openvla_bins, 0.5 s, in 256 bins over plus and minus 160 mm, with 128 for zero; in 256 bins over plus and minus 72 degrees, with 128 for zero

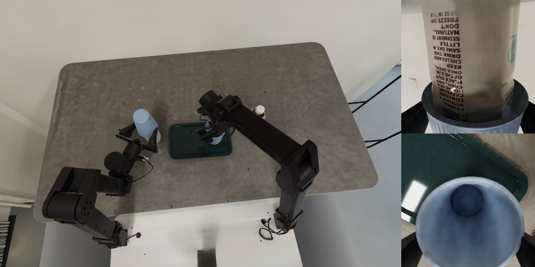R 65 -4 833, -4 28 96, 81 -56 19, 78. L -208 -29 812, 39 -85 35, -92 -36 14, 77. Camera 867, -1 -38 -92

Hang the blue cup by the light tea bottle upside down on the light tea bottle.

132 133 126 139 121 131 255 128 128 128 128 128 128 106
